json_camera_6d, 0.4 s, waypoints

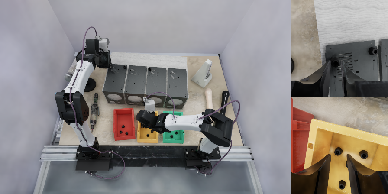R -3 146 964, -28 -15 95, 96 -12 27, 31. L -218 -195 966, 26 -24 94, 97 7 -25, 17. Camera 970, 1 -47 -88
{"right": {"position": [-0.003, 0.146, 0.964], "rotation": [-0.071, -0.981, -0.178, 0.956, -0.118, 0.268], "gripper": 0.031}, "left": {"position": [-0.218, -0.195, 0.966], "rotation": [0.002, -0.970, -0.245, 0.966, 0.066, -0.250], "gripper": 0.017}}

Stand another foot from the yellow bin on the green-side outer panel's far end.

{"right": {"position": [-0.003, 0.146, 0.964], "rotation": [-0.068, -0.982, -0.177, 0.957, -0.115, 0.268], "gripper": 0.032}, "left": {"position": [-0.220, -0.206, 0.964], "rotation": [0.002, -0.959, -0.284, 0.969, 0.072, -0.236], "gripper": 0.011}}
